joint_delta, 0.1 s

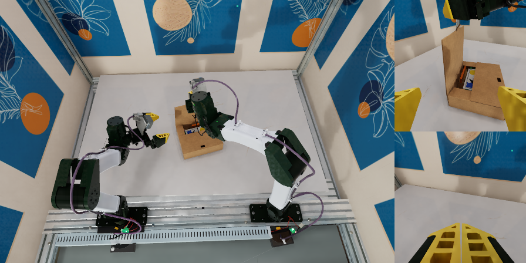R joints 45 101 72 11 28 10, 430 6 237, 93 24 -28, 25 -97 -1, 0. L joints -4 82 27 37 56 15, 323 146 159, 48 -86 -17, -87 -49 0, 92. Camera -170 -9 956, 50 1 -86, -2 -100 -2

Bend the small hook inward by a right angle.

R507515464538503497500 L500500500500500500501
